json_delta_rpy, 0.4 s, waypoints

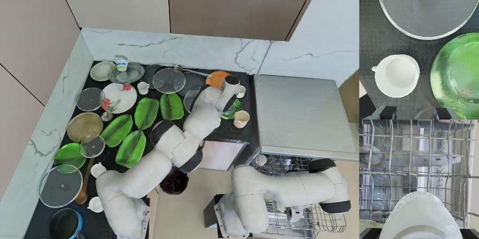R 27 -660 -246, -1 3 -100, -100 10 2, 67. L 518 -258 138, -3 -1 -100, 77 -64 -2, 34. Camera -132 10 1250, 48 -1 -88, -3 -100 -1

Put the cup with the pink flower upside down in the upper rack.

{"right": {"position": {"x": -1.3, "y": -8.3, "z": -45.3}, "rotation": {"roll": -1.3, "pitch": -0.8, "yaw": -2.1}, "grip": 0.34}, "left": {"position": {"x": 4.9, "y": 10.6, "z": -0.8}, "rotation": {"roll": 2.1, "pitch": -0.1, "yaw": 1.5}, "grip": 0.44}}
